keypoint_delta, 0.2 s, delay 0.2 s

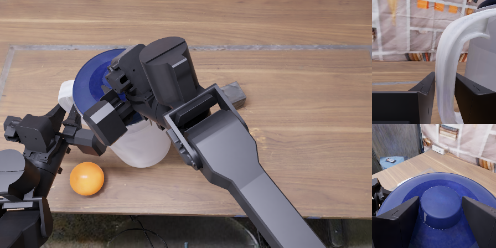R -111 485 309, -65 45 60, 69 3 72, 46. L -224 589 324, 23 3 97, 97 -11 -22, 15. Camera 794, 0 90 43, 100 0 0

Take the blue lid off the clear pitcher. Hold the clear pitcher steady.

R505462499529493535468489471 L499503500484513503513509496
